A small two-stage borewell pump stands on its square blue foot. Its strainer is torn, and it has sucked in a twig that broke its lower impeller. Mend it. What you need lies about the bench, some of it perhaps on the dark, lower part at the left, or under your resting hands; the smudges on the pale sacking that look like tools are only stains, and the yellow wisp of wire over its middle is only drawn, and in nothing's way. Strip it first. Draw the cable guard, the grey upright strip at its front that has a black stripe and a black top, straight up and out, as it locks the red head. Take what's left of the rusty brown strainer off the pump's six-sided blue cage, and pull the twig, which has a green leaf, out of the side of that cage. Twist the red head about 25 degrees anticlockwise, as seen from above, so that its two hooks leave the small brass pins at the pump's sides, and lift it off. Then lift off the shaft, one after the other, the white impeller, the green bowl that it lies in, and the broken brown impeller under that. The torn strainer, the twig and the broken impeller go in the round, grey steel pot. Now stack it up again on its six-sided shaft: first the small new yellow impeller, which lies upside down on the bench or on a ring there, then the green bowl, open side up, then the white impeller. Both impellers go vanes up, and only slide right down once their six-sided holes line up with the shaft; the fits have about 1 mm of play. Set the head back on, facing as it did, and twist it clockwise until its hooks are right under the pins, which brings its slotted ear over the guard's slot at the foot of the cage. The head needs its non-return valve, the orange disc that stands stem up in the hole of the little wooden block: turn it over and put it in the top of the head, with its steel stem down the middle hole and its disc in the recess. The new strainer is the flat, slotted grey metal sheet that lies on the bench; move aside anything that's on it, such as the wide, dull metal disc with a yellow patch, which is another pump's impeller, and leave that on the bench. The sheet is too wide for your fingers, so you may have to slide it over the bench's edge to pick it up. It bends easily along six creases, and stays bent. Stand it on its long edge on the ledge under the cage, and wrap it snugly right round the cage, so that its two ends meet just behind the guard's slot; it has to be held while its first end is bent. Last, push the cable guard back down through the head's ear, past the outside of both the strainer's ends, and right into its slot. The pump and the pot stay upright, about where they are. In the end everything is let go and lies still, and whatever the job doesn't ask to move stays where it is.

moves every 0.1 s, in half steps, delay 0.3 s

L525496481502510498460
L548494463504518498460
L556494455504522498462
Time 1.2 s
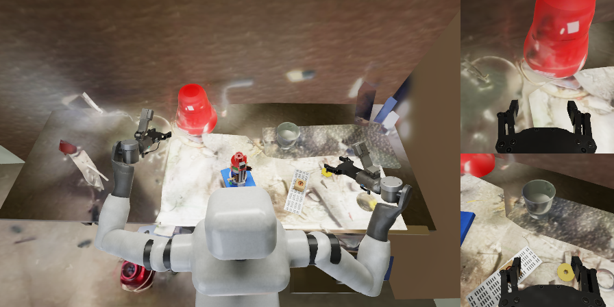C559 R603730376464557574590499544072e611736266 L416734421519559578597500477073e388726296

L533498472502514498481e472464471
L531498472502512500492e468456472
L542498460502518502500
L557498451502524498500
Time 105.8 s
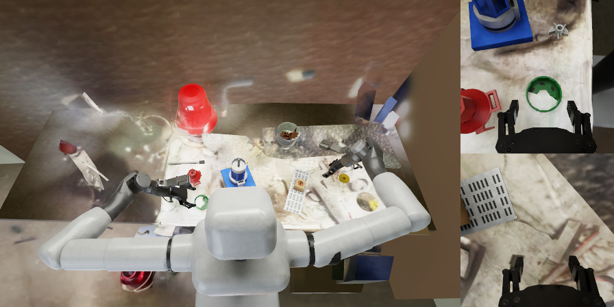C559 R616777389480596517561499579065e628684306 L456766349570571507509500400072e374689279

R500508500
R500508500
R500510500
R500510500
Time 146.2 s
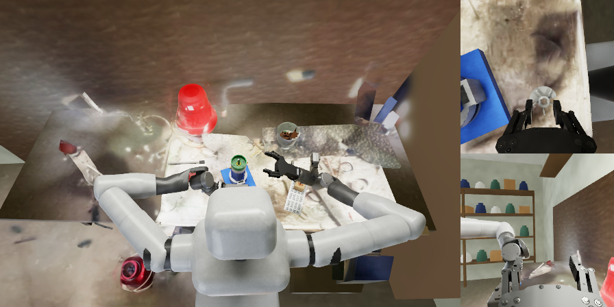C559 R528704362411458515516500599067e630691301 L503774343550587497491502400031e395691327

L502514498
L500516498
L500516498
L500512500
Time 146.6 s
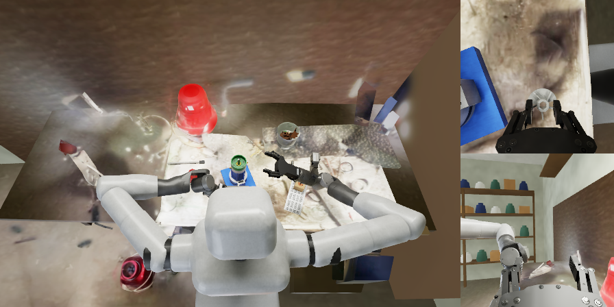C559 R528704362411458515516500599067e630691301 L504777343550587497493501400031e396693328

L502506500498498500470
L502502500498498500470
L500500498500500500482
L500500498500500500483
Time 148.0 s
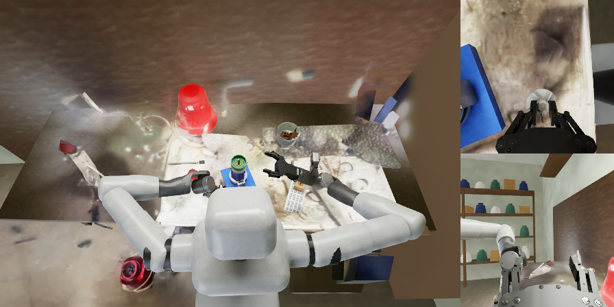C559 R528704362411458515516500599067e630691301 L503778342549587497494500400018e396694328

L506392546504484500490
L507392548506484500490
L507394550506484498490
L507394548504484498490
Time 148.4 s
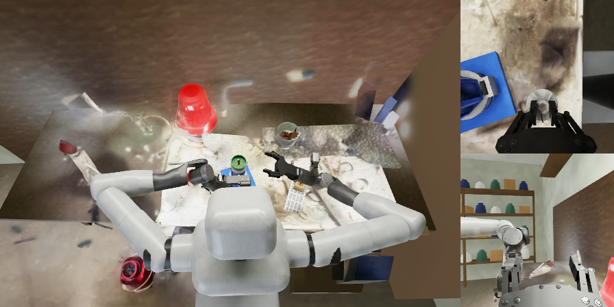C559 R528704362411458515516500599067e630691301 L504761346549587498500498400018e394688327

L507394548504482500490
L509394550504482500490e518432503
L509422560504486498490e522432505
L506450572504486500490
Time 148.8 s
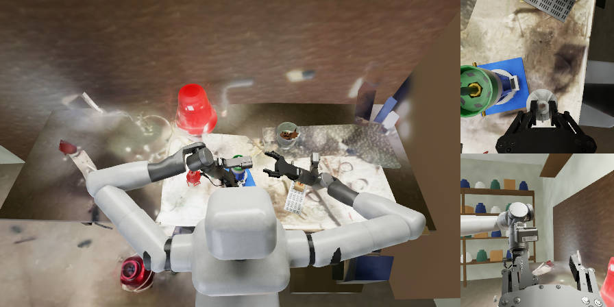C559 R528704362411458515516500599067e630691301 L504741354549587505512499401018e395681327

L505468562500486502490
L504478536502492500490
L504492532502494500490e514464497
L504498536e516458497
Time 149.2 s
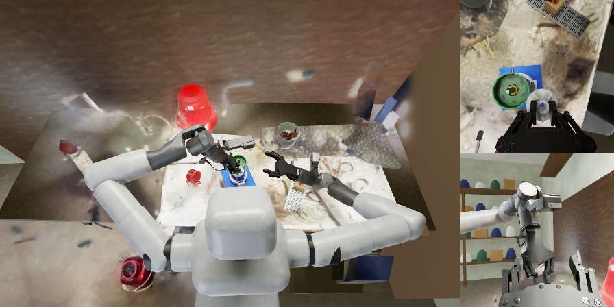C559 R528704362411458515516500599067e630691301 L505725365548587511523500403018e399671328

L500500536500494502490
L502500530
L503500522500496500490
L505502518e514466493
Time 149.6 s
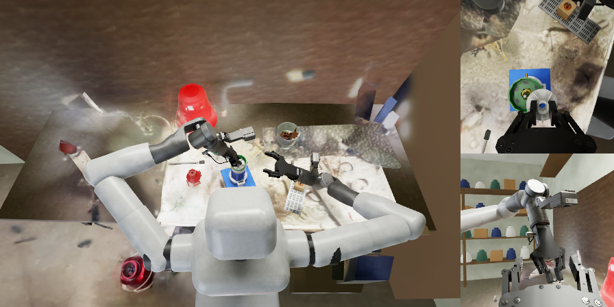C559 R528704362411458515516500599067e630691301 L506723372547587514528500404018e403665329

L505502516e514458491
L497498518502498502490
L499498516502496500490
L503498516
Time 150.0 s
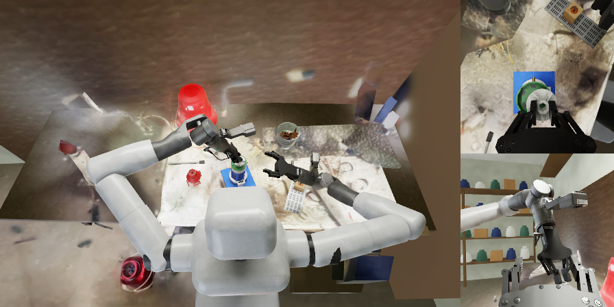C559 R528704362411458515516500599067e630691301 L507724377547587514531499405018e405662330

L503500510e510480497
L502500502e508480496
hold
hold
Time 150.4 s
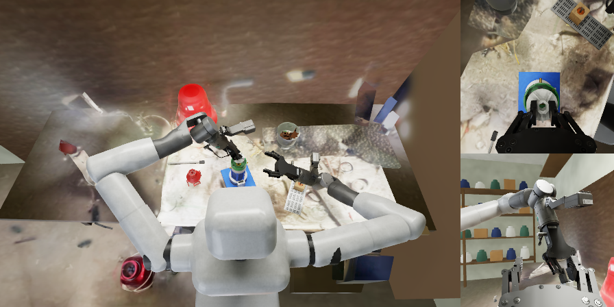C559 R528704362411458515516500599067e630691301 L507724380547587516532500405018e407659330

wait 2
L502506500
L502512498498498502490
L502512498
L502512498e508486496
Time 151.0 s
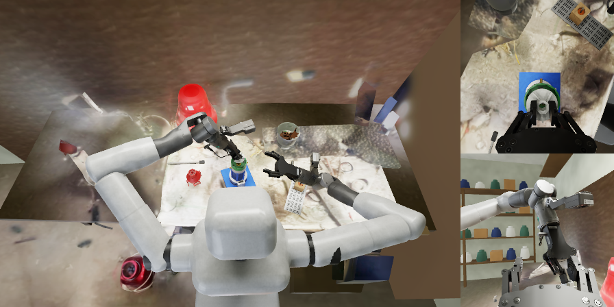C559 R528704362411458515516500599067e630691301 L507724381547587516532500405018e407657329

L500514500e506484494
L496514502
L498514500
L500514500
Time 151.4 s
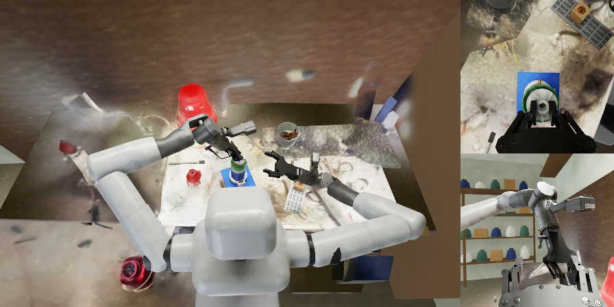C559 R528704362411458515516500599067e630691301 L507726380546587516533500406018e409656329

L500516500
L498516500
L500516500e504494498
L500516498e504494498
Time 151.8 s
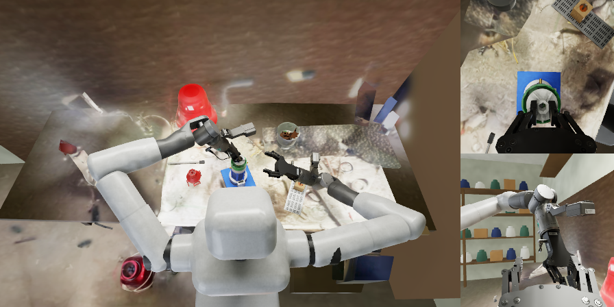C559 R528704362411458515516500599067e630691301 L507728380546587516533500406018e409655329

L500516498
L502512498
L502514498
L502514500
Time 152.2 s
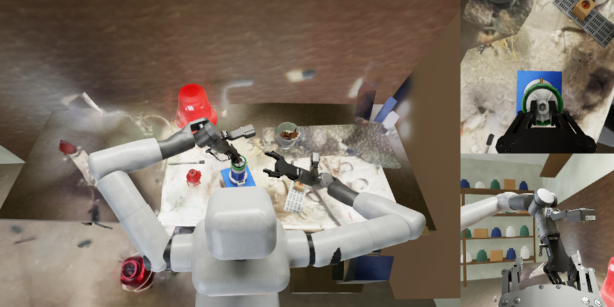C559 R528704362411458515516500599068e630691301 L507731381546588516533500406018e409655329

L502514498
L502514498
L502516498
L502514498
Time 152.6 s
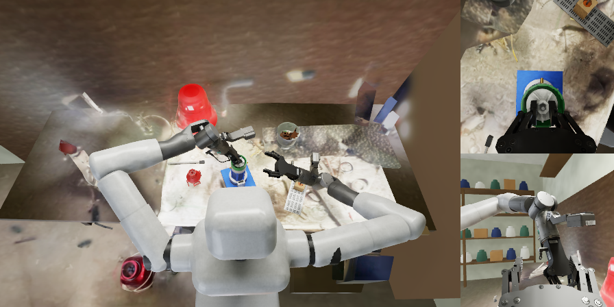C559 R528704362411458515516500599068e630691301 L507733381545588516534500406018e409656330

L502508498
hold
hold
hold
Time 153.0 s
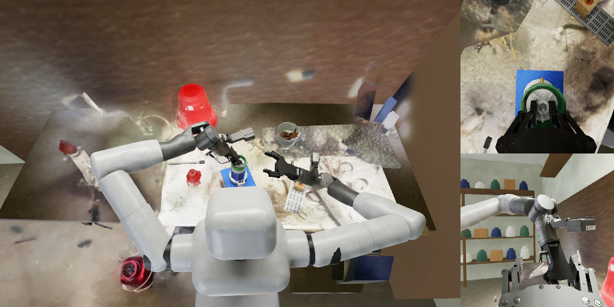C559 R528704362411458515516500599068e630691301 L507736381545588516534500406018e409657330

L502502498500500500514
L502502498500500500511
L502500498500500498508
hold
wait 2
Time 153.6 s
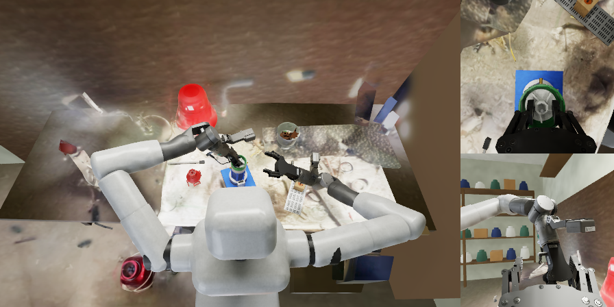C559 R528704362411458515516500599068e630691301 L507736380546587516533500406027e409657331

L498468502
L498438502
L470454504504498494500
L442492501507496490500
L436512495503494490500
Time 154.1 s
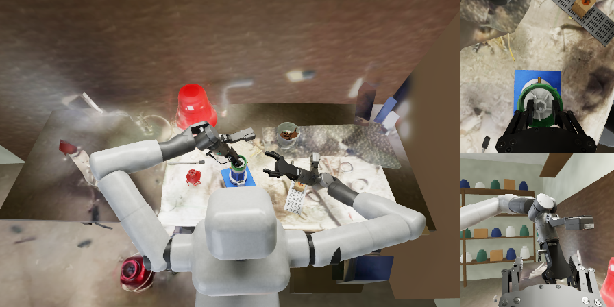C559 R528704362411458515516500599068e630691301 L507733380546588515533499406028e408657329

L441520491503496490523
L438526493505496490523
L433532492503496488514
L456522494502496492500e458540464
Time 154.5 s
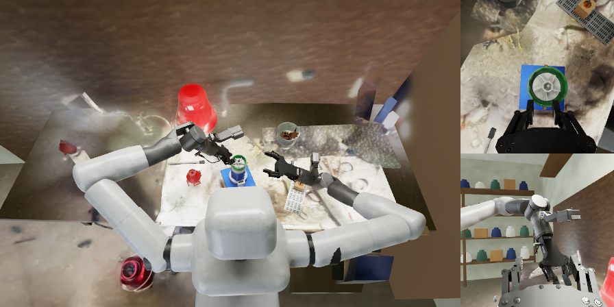C559 R528704362411458515516500599068e630691301 L497730380551583520535501406032e398659322

L456524494500496492500e462542462
L446526493503498490500
L433532492503494488500
L458522492502496492500
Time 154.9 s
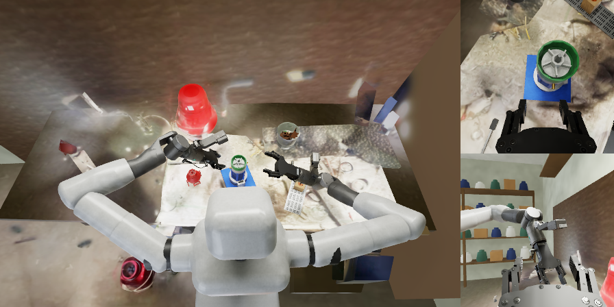C559 R528704362411458515516500599068e630691301 L486735379556579524538502407050e388667312

L456522494502496492500
L444526495503496490500
L432534494501494488500
L456522494502496492500
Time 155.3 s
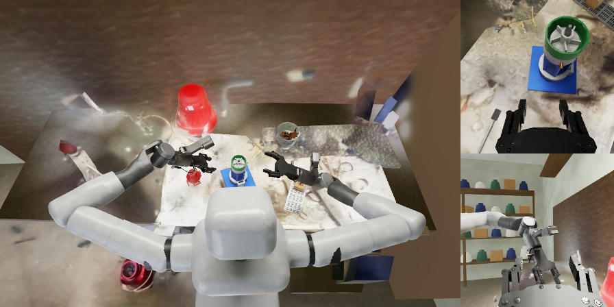C559 R528704362411458515516500599068e630691301 L477740378561575527540501408050e381674304

L454524497502496492500
L444526495503498490500
L434534496503494490500
L454524497502494492500
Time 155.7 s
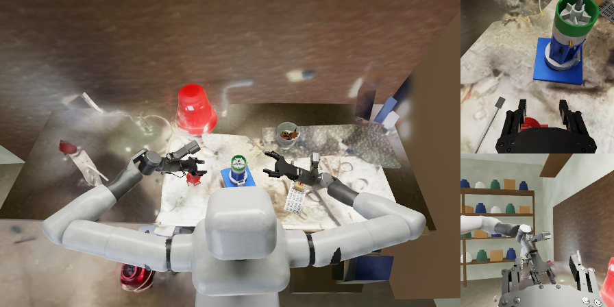C559 R528704362411458515516500599068e630691301 L466744377566569531541502409050e376681292

L462520496500496494500
L464516498502498494500
L464518498502496494500
L470516498
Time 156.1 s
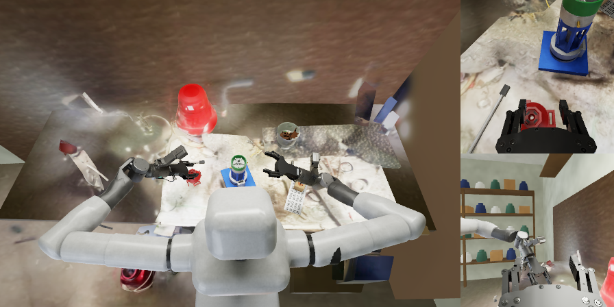C559 R528704362411458515516500599068e630691301 L457749376569564534543501410050e375685284

L476514497500498496500
L482510499
L482510499500498498500
L484508499
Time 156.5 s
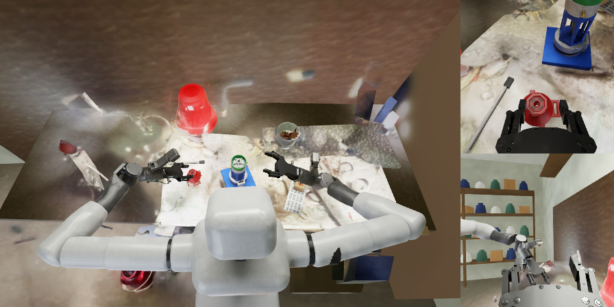C559 R528704362411458515516500599068e630691301 L450752376571560536545501410050e374687280

L484510497500498498500
L484510499
L488508499
L494504498
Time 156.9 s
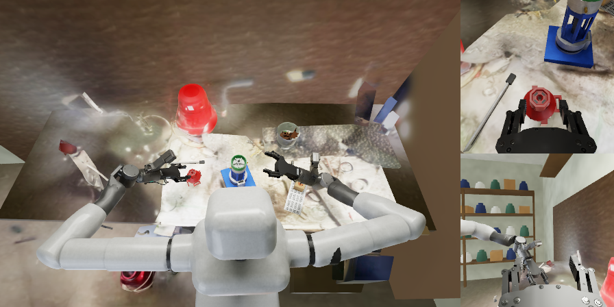C559 R528704362411458515516500599068e630691301 L447753376572558537545501411050e374688279

L496502498
hold
hold
hold
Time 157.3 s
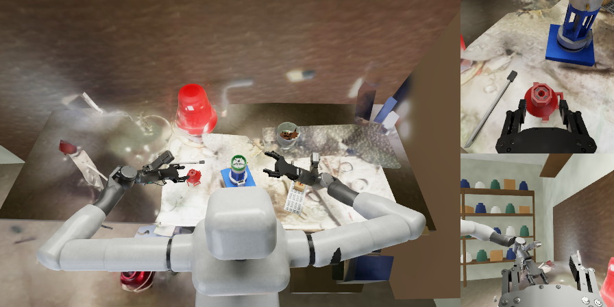C559 R528704362411458515516500599068e630691301 L446754376572558537546500411050e374688279

L508520506
L517534511
L518538507500500500500
L510526503
L512518503
L514512507
L514512505e501508514
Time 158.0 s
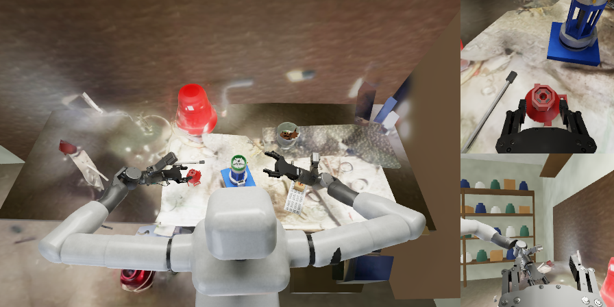C559 R528704362411458515516500599068e630691301 L448759377572558538546501411050e375687283

L508508504e500510506
L506508504
L508510506
L512508507
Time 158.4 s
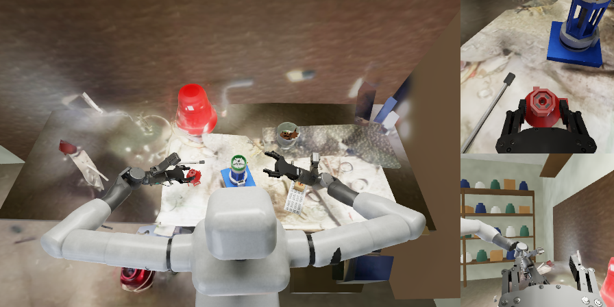C559 R528704362411458515516500599068e630691301 L451761379572558538546501411050e375687286

L512508505
L508508504
L502504502498500500460
L500502500498498500460
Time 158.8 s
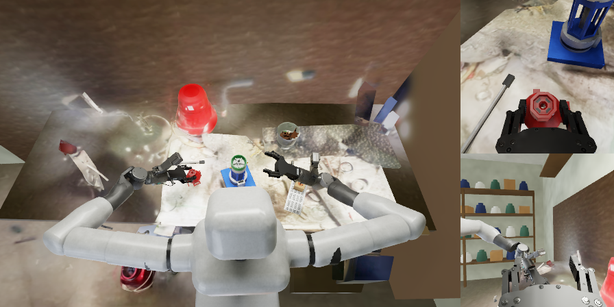C559 R528704362411458515516500599068e630691301 L452763380572558538546501411050e375687288

L500500500500500500463
L500500500500500500465
L500500500500500500465
L500500500500500500465
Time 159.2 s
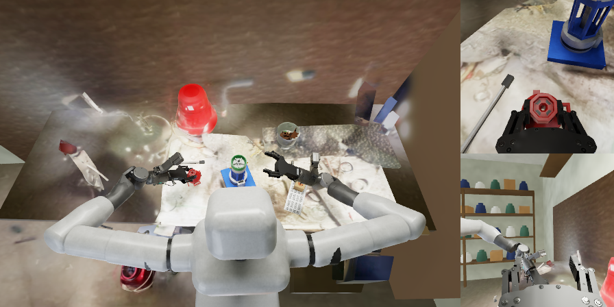C559 R528704362411458515516500599068e630691301 L453764380572558538546500411036e375687289

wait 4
L506452502
L510406501500498500490
L531376510506492498490
L545380512504488498490
L554384507504490498490
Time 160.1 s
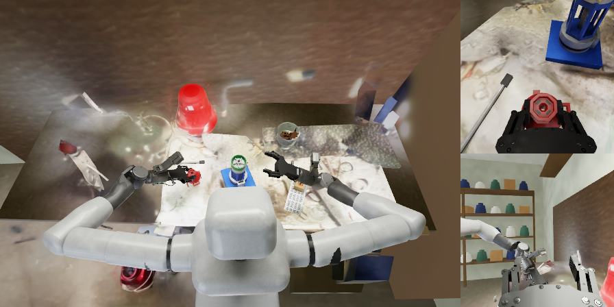C559 R528704362411458515516500599068e630691301 L453759379571559537547499412036e375687287

L555384509504490500490
L556388507504490502490
L558388507506490502490
L577404508504490500490
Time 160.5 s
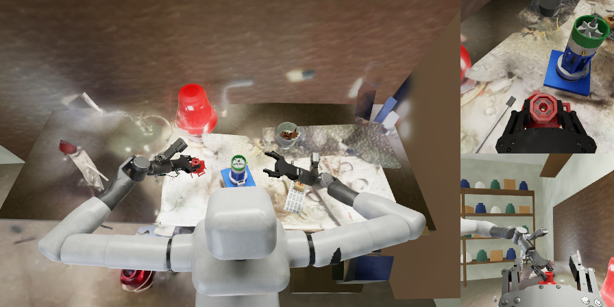C559 R528704362411458515516500599068e630691301 L460739381569558543553499415036e375686283

L591420511504488502490
L590456505504492502490e522476577
L582480504504496502490e524486573
L574498502498496500490
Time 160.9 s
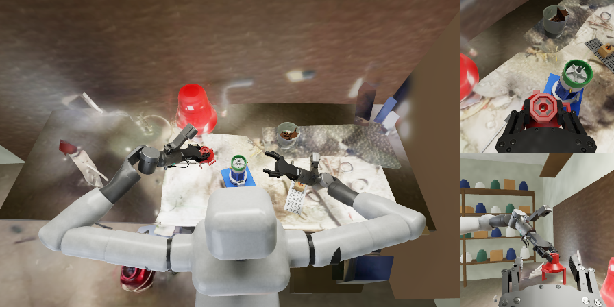C559 R528704362411458515516500599068e630691301 L474717383564558551563499423036e376681291

L552498501500498500490
L542498502502498500490
L540498502500496500490
L542498500
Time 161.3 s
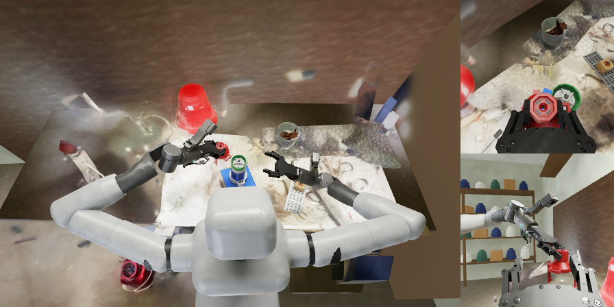C559 R528704362411458515516500599068e630691301 L489713385560558555567500426036e381676305

L532496502500498500490
L524498503
L520498503
L518498503502498500490
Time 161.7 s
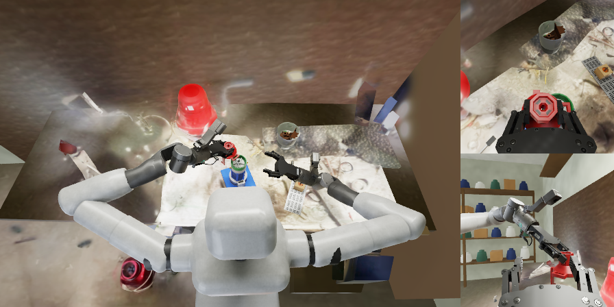C559 R528704362411458515516500599068e630691301 L497713385559558556569500428036e385673312

L516496503
L518498499
L518498499500498500490e511506517
L512498501e509508514
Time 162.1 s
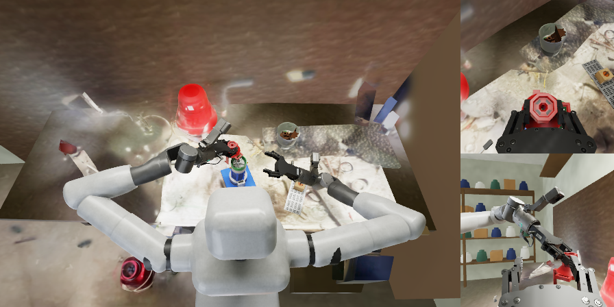C559 R528704362411458515516500599068e630691301 L500713386558558557570501429036e388672315

L508498500
hold
hold
hold
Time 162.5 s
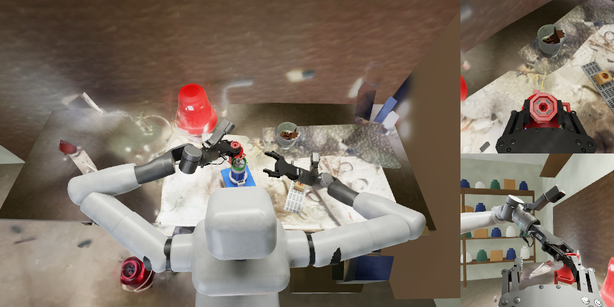C559 R528704362411458515516500599068e630691301 L503713386557558558571501429036e389672318

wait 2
L500506498
L498510496500502498490
L498512496
L500514498
L502514496
L502512496
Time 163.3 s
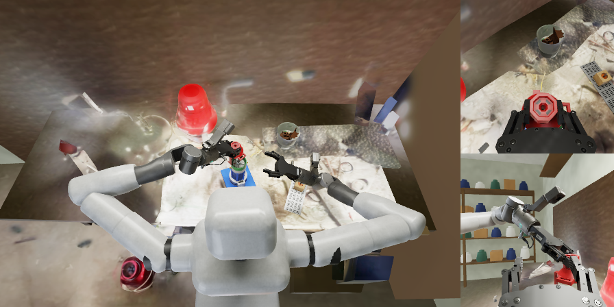C559 R528704362411458515516500599068e630691301 L503714386558558558570500429036e389673318

L504512494
L506512494
L508512492
L508510492
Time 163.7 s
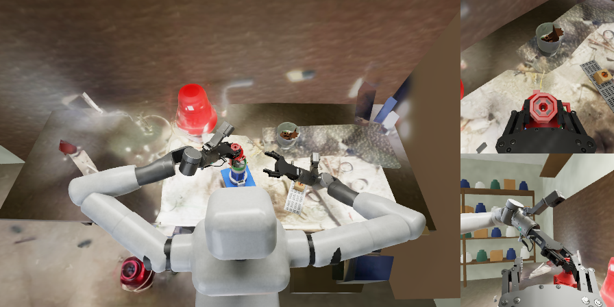C559 R528704362411458515516500599068e630691301 L503716385558558558570500429036e389674318

L510508491
L508508492
L508508492
L510510491
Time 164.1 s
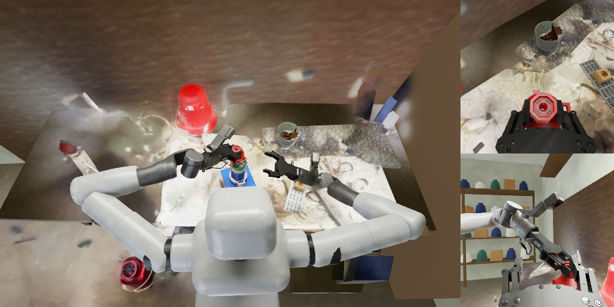C559 R528704362411458515516500599068e630691301 L504718384558558558571500429036e389675319

L510508491
L506512492
L506514494
L506512494
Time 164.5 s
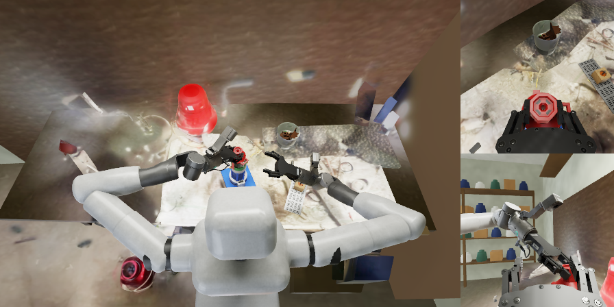C559 R528704362411458515516500599068e630691301 L506719383558558558570500429036e390675320

L504512496
L500514498
L500514498
L500514498
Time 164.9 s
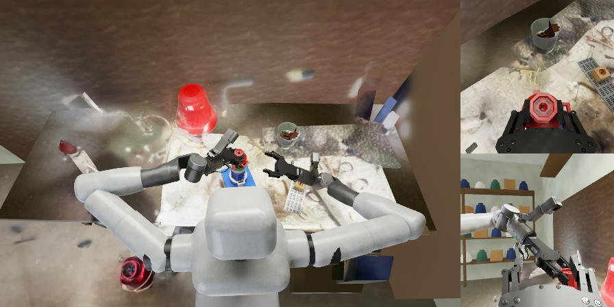C559 R528704362411458515516500599068e630691301 L507721382558558558570500429036e391676321

L502514498
L502514496
L502514496e498516502
L500514498e498518502
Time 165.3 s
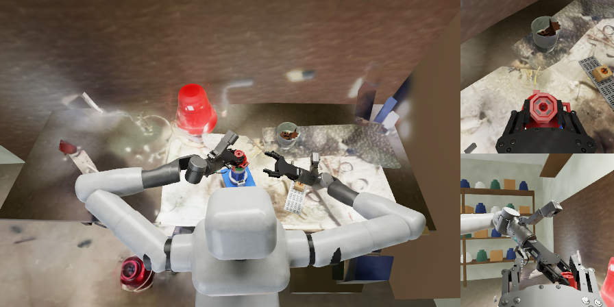C559 R528704362411458515516500599068e630691301 L507723382558558558571500429036e391676321

L500514498
L500512500
L500508498
hold
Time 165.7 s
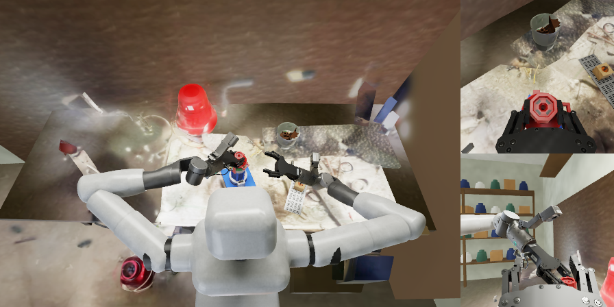C559 R528704362411458515516500599068e630691301 L507727382558558558570500429036e391679322

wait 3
L500502498500512500490
L500502498500522500490
L498502500500524500490
L498502500500524502490
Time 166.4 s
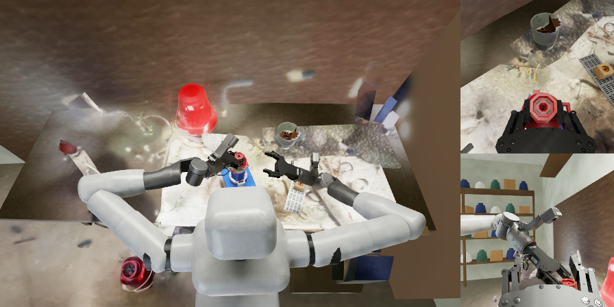C559 R528704362411458515516500599068e630691301 L507727382558557558570500429036e391680322

L498502500498524502490
L498502500498524500490
L498502500498522500490
L498502500500522500490
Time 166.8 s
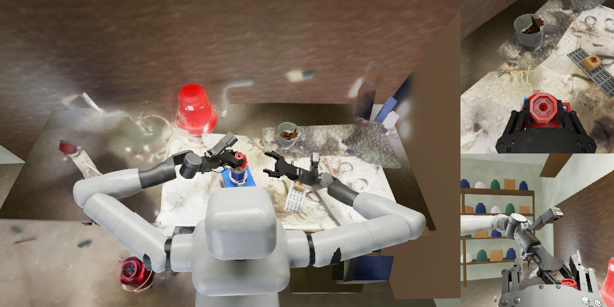C559 R528704362411458515516500599068e630691301 L508727381568557546555501416036e388680319

L498502500500524500490
L500502500498524500490
L500502500498514502490
hold
